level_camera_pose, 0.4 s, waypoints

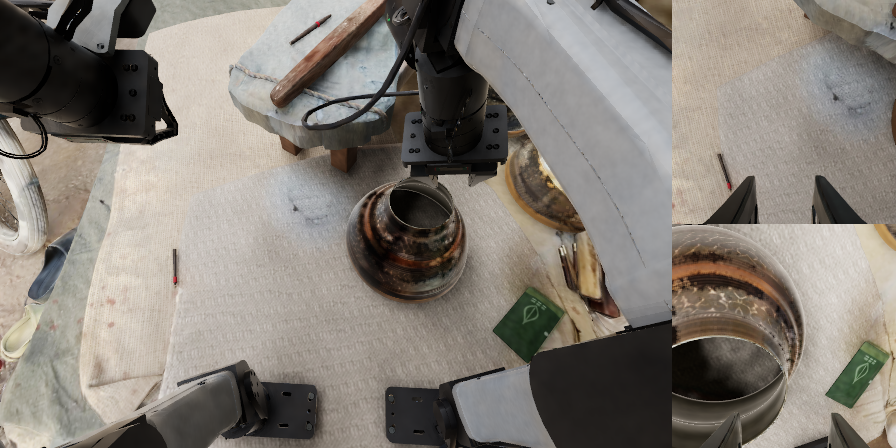R 137 356 237, 28 96 3, 95 -27 -17, 41. L -196 257 242, 5 89 44, 100 -1 -8, 28. Camera 579, -3 90 44, 100 3 0
R534589309528596503595473483041 L451564310505589544600499492028

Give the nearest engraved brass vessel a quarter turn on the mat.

R537595306528596500595473484040 L450561309502587549600501493028
